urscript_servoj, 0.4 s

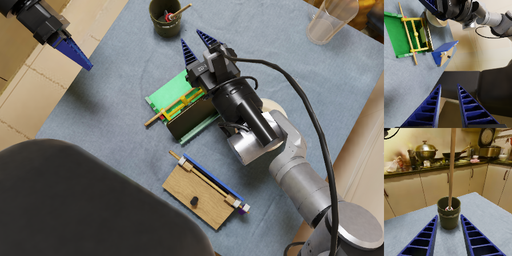R joints -57 -30 83 -69 -54 -24 -86, 456 122 163, 45 89 -11, 89 -45 1, 40. L joints -21 77 -30 -79 143 86 126, 266 252 242, -12 -89 -44, -31 -39 87, 30. Camera 167 -56 904, 14 9 -99, 52 -85 0
servoj([-0.9881, -0.5184, 1.4496, -1.2033, -0.9411, -0.4121, -1.4943]) # right
rq_move(155) # right
servoj([-0.3739, 1.3462, -0.5307, -1.3750, 2.4898, 1.5053, 2.2024]) # left
rq_move(181) # left

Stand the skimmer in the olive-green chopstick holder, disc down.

servoj([-0.9708, -0.5555, 1.4387, -1.2533, -0.9430, -0.4056, -1.5100]) # right
rq_move(178) # left
